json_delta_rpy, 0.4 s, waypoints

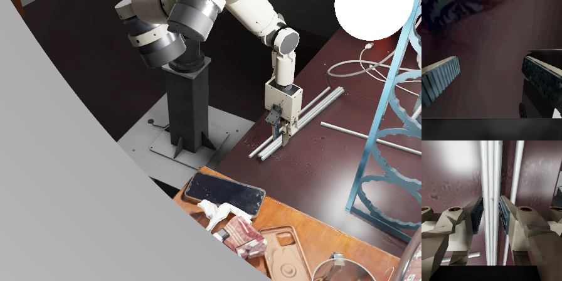R 520 -339 37, 2 9 -100, -97 23 0, 21. L 241 438 -404, 14 2 -99, -1 -100 -2, 76. Base. Camera 802 -1229 916, -35 63 -70, 87 49 0

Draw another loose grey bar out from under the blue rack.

{"right": {"position": {"x": -0.9, "y": -0.2, "z": -10.7}, "rotation": {"roll": 0.1, "pitch": -0.1, "yaw": 0.9}, "grip": 0.00}, "left": {"position": {"x": 0.3, "y": -0.2, "z": 0.0}}}
